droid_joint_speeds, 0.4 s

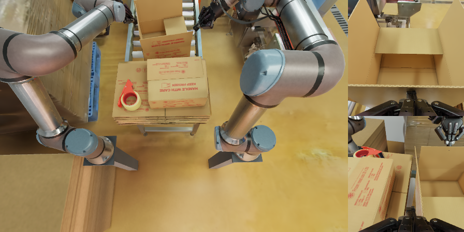R joints 86 -81 89 -89 -48 75, 540 -128 1169, -8 67 -74, 99 14 2, 1. L joints 73 -67 86 -126 -121 -119, 668 197 1101, 10 -56 -82, -99 -15 -2, 0. Camera -182 -2 1822, 36 -1 -93, -2 -100 0

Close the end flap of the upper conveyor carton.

[0.00, 0.00, 0.00, 0.00, 0.00, 0.00, 1.00, -0.08, 0.04, -0.05, -0.03, 0.03, -0.09, 1.00]
